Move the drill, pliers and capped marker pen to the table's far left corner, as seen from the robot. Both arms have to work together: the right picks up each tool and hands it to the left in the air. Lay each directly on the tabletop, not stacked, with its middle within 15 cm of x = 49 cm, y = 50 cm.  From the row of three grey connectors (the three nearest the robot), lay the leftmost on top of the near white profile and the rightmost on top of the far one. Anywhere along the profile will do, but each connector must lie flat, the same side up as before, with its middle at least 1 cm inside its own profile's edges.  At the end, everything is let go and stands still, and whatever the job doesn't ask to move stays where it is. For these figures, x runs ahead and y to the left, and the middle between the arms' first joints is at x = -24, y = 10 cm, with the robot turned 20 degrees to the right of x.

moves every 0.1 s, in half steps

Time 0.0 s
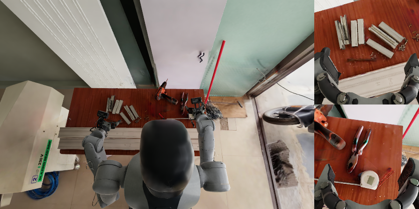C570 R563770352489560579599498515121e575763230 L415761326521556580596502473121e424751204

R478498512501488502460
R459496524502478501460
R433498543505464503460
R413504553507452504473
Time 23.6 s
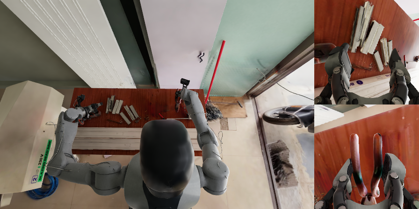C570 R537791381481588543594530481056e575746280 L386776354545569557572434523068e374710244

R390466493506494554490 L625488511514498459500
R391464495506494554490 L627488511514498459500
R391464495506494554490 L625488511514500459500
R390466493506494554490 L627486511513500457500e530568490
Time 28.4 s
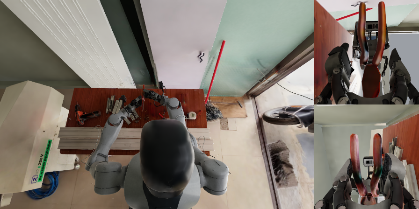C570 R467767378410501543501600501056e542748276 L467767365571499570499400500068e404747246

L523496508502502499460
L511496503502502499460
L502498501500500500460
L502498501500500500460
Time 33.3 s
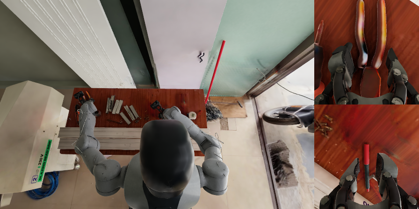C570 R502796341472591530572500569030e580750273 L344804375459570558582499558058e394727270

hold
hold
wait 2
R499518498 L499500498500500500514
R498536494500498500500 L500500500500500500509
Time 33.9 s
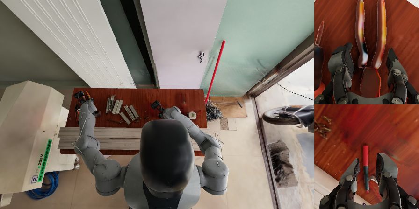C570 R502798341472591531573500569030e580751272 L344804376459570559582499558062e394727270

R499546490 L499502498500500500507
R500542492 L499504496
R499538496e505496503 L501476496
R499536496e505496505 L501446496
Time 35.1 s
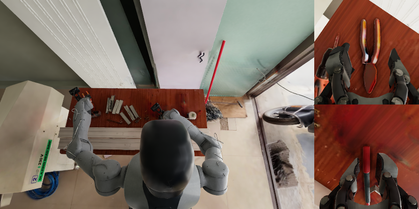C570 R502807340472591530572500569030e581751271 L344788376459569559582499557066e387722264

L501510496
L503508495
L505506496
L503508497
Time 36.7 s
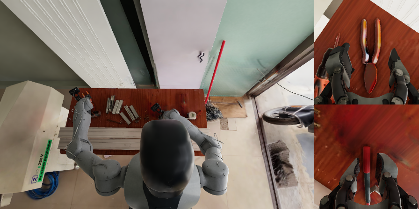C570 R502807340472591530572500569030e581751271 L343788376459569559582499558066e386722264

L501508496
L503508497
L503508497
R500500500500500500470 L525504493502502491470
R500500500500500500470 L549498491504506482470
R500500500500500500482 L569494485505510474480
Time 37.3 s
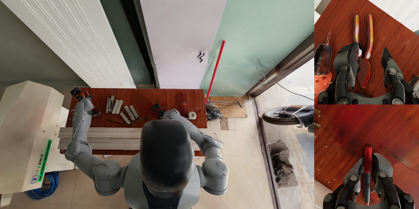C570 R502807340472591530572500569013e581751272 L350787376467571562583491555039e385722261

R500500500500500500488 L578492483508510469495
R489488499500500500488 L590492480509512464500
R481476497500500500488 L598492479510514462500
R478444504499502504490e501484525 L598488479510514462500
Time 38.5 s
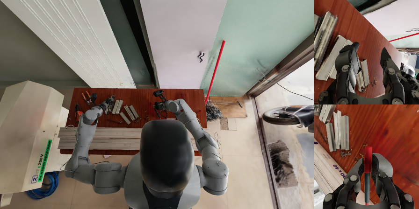C570 R486784354432569523570554547013e574751275 L410775367540549577555419522036e385731241

R466472544480520547490 L602490478510514460500
R465472547482522548490 L602490480510514460500e542548488
R465472545480522549490 L602488480508512461500e547552489
R466474542480520547490 L602486480509512458500
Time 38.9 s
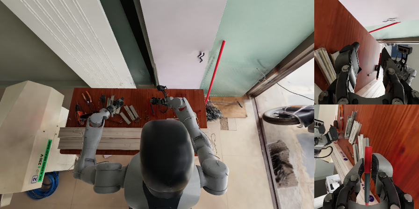C570 R479778363415545527552580529013e566752275 L431771364559528576532406510036e392740238

R466472544480520547490 L601484481509514458500
R465472547480520547490 L595490482508512462500
R465470547480520547490 L591490484507512465500
R465468545482520546490 L575490488507510471500
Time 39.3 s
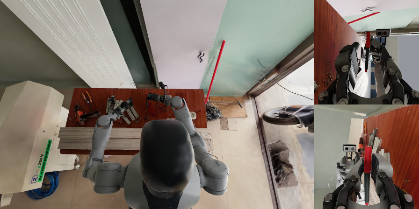C570 R472771373408519535525596512013e556750276 L449767361570507571508400501036e401747239

R465468545482520546490 L561492489506508476500
R470476535483516538490 L536498494502504485500
R476482527487512528490 L514504496
R488490516494506514490
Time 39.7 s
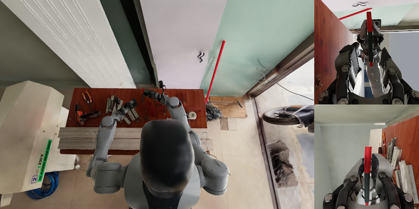C570 R467766379410501543502600501013e548747279 L455766360572499570500400499036e405749239

R497498505
R501498502
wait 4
L522498506498500501500
L543496513494500502500
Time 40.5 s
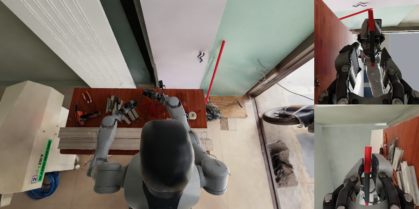C570 R467766379410501543501600500013e548747279 L457767361571501570500400501036e406750240

L556490516
L555488518498500499500
L548494516
L541494512
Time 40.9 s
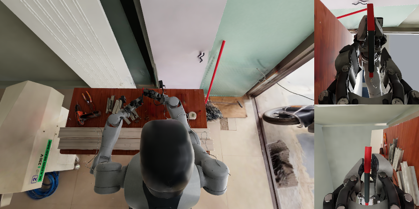C570 R467766380410501543501600500013e548747279 L467766364571502570499400504036e409751242

L523496508501500502464
L509498504501500502464
L502498501500500500477
L502500501500500500489
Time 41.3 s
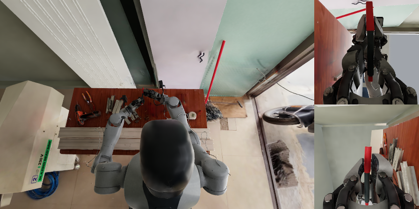C570 R467766380410501543501600500013e548747279 L469765364571502570499400503012e410752243

L501500502500500500489
L501500502500500500489
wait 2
R500500500500500500518
R500500500500500500518
R500500500500500500514
hold
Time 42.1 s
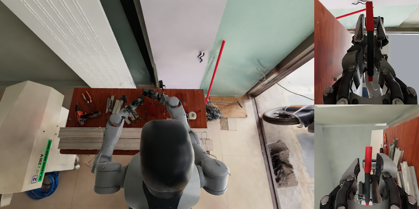C570 R467766380410501543501600500029e548747279 L469766365571502570499400504012e410752243

hold
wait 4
R530502490501500498500 L471500502501500502490
R560504477503500495500 L440502502
R545524467509496473513 L395514512496492522490
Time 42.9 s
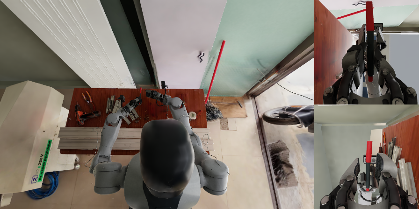C570 R473767377410504543505600502031e551750275 L462766365571505570502400504012e407750243

R510540460514490453513 L374526518490488538490
R474534457519486447508 L370530519488486549490
R463534462521488447500 L379536519487484551490
R457536462521486447500 L384530521488484553490e460468505
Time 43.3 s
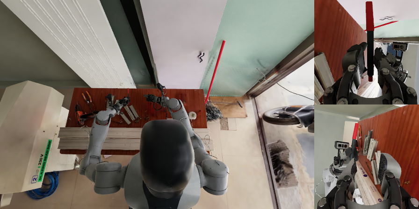C570 R469775369413533538541590515041e555752273 L437774369557534575534407516012e396742243

R457534462519486447500 L384530521488486553490e468470511
R457532464519486447500 L384526521489486551490
R455528465521486447500 L384530521487484551490
R453530463520486445500 L385532519485484552490
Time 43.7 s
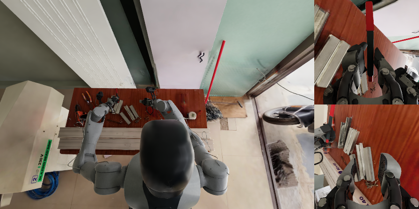C570 R461783362429560537570565530041e554750276 L413781373531558575563428530012e390736247

R450528462519486447500 L385530521487486551490
R450528462519484447500 L382530522487486551490
R451532464519484447500 L384532521485484552490
R451530464519486447500 L384532521485484552490
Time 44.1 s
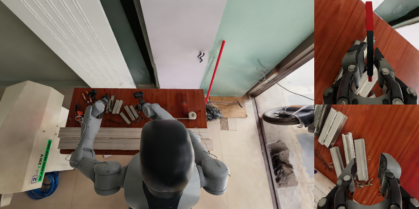C570 R453791355452578540585530543041e546744281 L389788377497572570580460544012e388731254

R453530463519486447500 L387530520487486551490
R459522470515488457500 L389532520486486549490
R467518476511490466500 L395534518486486547490e535504559
R483508490507494481500 L427538514491490534490e538510548
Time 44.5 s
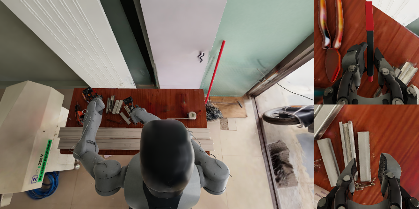C570 R446795350472584545586502551041e534737282 L367795380466571562584493554012e393730264

R493502496502498493500 L459548509495494518490
L482550503496498509490
L492548500
L499528498
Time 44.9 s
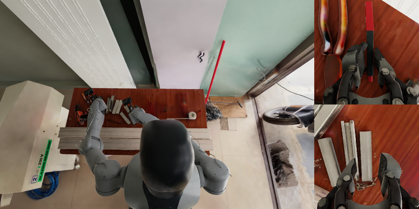C570 R446795350473585546586500551041e532736282 L363804381460570560583500556012e398732269

L499510498
hold
hold
hold
R502522499 L498500499500498500519
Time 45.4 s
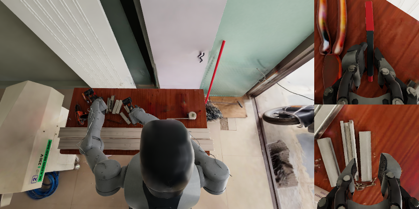C570 R446796350473585546586499551041e532736282 L363804381460570559583500556013e398732270

R502544499 L498500499500498500519
R503552497 L500500500500500500515
R501544496 L500498500
R502528499 L498470501
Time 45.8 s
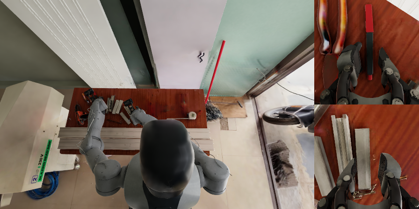C570 R447804350474585546586499551041e530737280 L364803381460570559583500556029e398732269

R507518502 L498442501
R505508503 L496424499
R504504501 L497426497
Re508498508 L497456497
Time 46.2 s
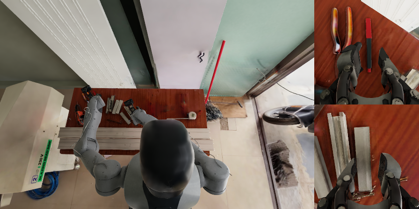C570 R447805350473585545586500551041e530737280 L364790381460570559583500556029e393728267

Re508498508 L495486497
R501498504 L497502497
L497502497
L497502497
L499502496
L497502497
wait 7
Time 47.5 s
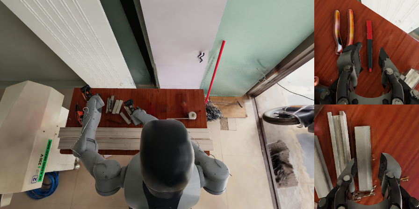C570 R447805350473585546586500551041e531737281 L363789381460570559583500556029e392728266

R495504497500498500470 L515502488499500498513
R490508494500498500470 L531504477497498497513
R492508494500500500481 L555506464495498497508
R498508494500500500486 L569504456495498497500
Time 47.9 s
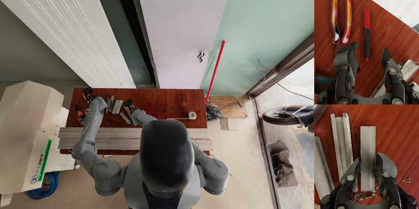C570 R446806351472584547586499552027e530736281 L370790375460572557581500558041e390729262

R501478496498500499474 L581508447495498495500
R503450495498500499474 L584508444495498495500
R517430479502484501474 L586508443495498495500e505526465
R538432458502470501490 L586508443495498495500e517538464
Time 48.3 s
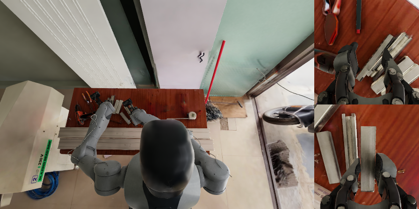C570 R448796346469585543582500558027e538738284 L386791364460575552580500560041e391733256

R569462435502456499490e638528527 L590510442496498493500
R582482420502448499490e646526512 L590510442496498493500
R595492414501444498490 L589512440495496491500
R594492410499446498490 L589510440494496491500
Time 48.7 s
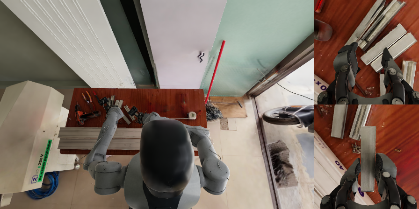C570 R462791329455584529554500584027e565742286 L403792352461579548579500562041e403746247

R594492410499446498490 L588508443494496493500e585556460
R592492411502446499490 L588508443496496493500e586550460
R593492415502446499490 L586508443495496491500
R590492413499446498490e596486465 L581508447496496493500
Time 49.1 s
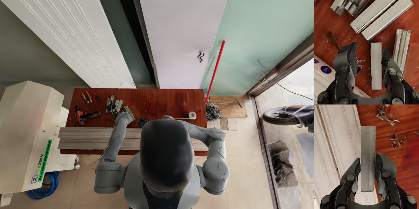C570 R479788310447584509516500599027e587740282 L419794341463582544577500564041e417755240

R569510440499462498490e568494467 L562504462496498495500e567524471
R547530460500478500490 L553506467496498495500e567520473
R525542479500490500490 L526502482
R511548489 L511502495
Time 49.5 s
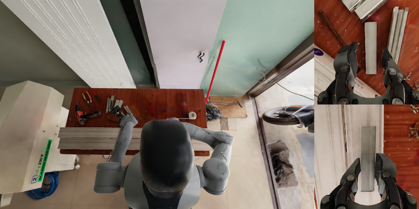C570 R487794303446584501501499600027e596740277 L427795335464583542576500565041e427758236

R503530497 Le528506495
R501512498 Le528506495
R502504499
R502504499
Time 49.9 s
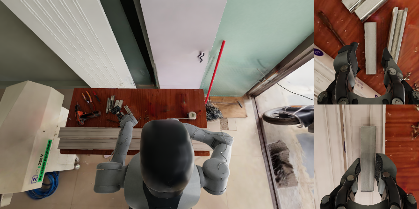C570 R487796303446584501501499600026e596740277 L427795335464583542576499565041e430759235

R502504499
R502504499
R502504499
R502504499
R502504499499498498520 L504518501
R502504499499498498520 L507536502
R502504499499500498517 L508544498e550506484
L505540496e561506481
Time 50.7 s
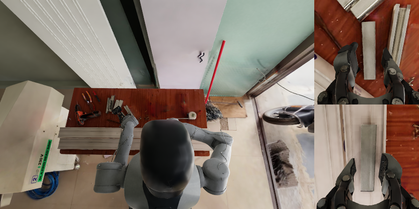C570 R487796303447585500500500600045e596740277 L427800336464583543576500565041e435759233

R502468499 L505540495
R504436499 L501538496
R520392505 L501522498e544500492
R537368506 L501508498e556500493
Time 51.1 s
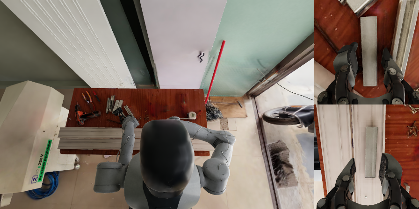C570 R490782301447585498500502600045e598737279 L428806336464583543576500565041e442760231

R539380512 L503502497
R534402511
R521448507 Le521498501
R506480509 Le521498501
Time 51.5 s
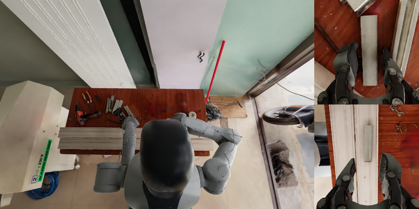C570 R495766302447585500500500600045e602730281 L428806336464583542576500565041e447759231

hold
hold
hold
hold
L501500502500500500471
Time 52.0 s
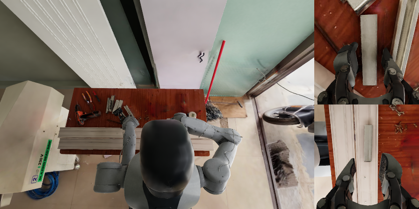C570 R495766302447585500500500600045e602730281 L428806336464583542576499565036e448759231

L500500500500500500471
L500500500500500500480
L501500502500500500485e519498501
L500470500500500500473e519498503
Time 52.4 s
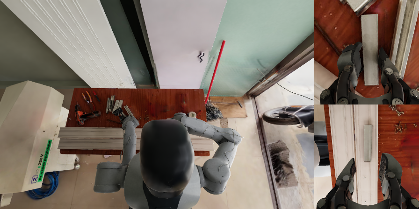C570 R495766303447585500500500600045e602730281 L428805335464583542576500565028e449759231

L502440499499498498473
L473420485502494499473
L448416469504492501490
L409434440502486501490e502498468
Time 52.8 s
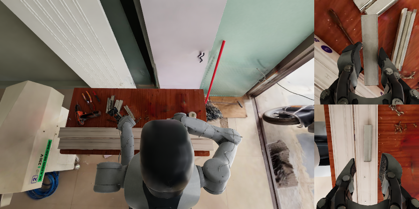C570 R495766303447585500500500600045e602730281 L421791330463583541573499568028e449759229

L389454420501480502490e505496459
L382472408500476500490
L382480410500478500490
L378486409500478500490
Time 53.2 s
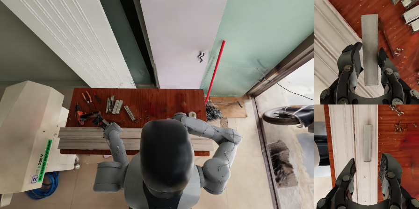C570 R495766303447585500500500600045e602730281 L398785313458584535563499578028e447758221

L378488409501478502490e489494466
L375494406499478502490e490494470
L379498406500478500490
L377506407501478502490
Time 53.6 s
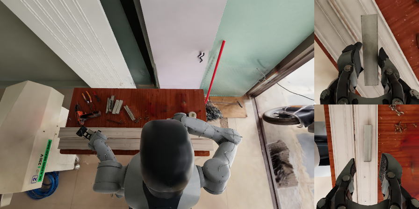C570 R495766303447585500500500600045e602730281 L374785295453583529551498586028e444757215

L377514407499478502490
L411530431498484501490
L440540456500490500490
L476548480
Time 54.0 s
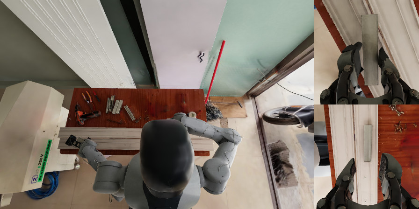C570 R495766303447585500500500600045e602730281 L358791283450583524542499591028e441756212

L491550490
L502532499
L504512501
hold
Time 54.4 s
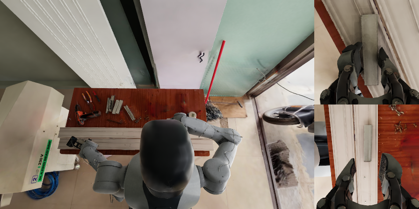C570 R495766303447585500500500600045e602730281 L358796282450583524542499591028e443756211

hold
L502500501500500500519
L502500501500500500519
L501500502500500500516
hold
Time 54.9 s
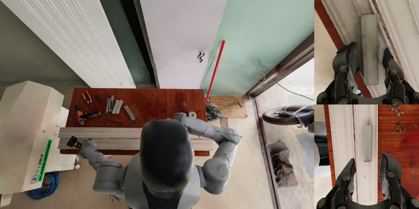C570 R495766303447585500500500600045e602730281 L358796282450583524542499591044e442756211

L500466500
L500432500
L493408504
L493406504e448496498
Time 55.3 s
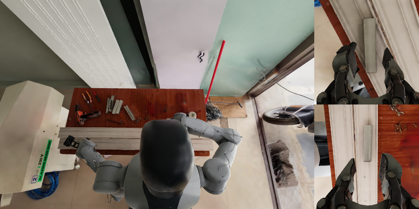C570 R495766303447585500500500600045e602730281 L359784282451584523542499591045e439756212

L495440505e461496494
L495478504
hold
hold
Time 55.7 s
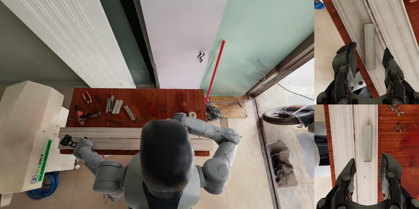C570 R495766303447585500500500600045e602730281 L358778282450583524542499591045e434756211

hold
hold
hold
hold
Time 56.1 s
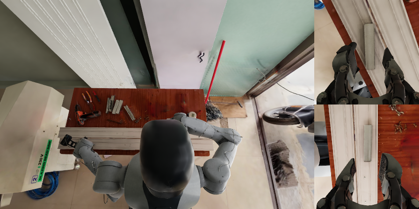C570 R495766303447585500500500600045e602730281 L358779282450583524542499591045e434756211

hold
hold
hold
hold
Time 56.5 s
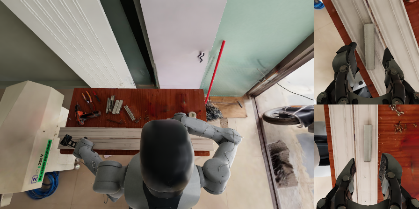C570 R495766303447585500500500600045e602730281 L358779282450583524542499591045e434756211

hold
hold
hold
hold
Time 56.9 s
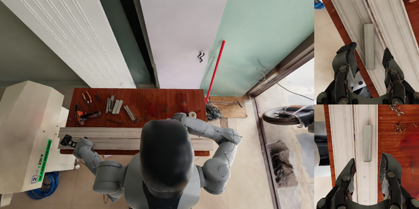C570 R495766303447585500500500600045e602730281 L358779282450583524542499591045e434756211

done
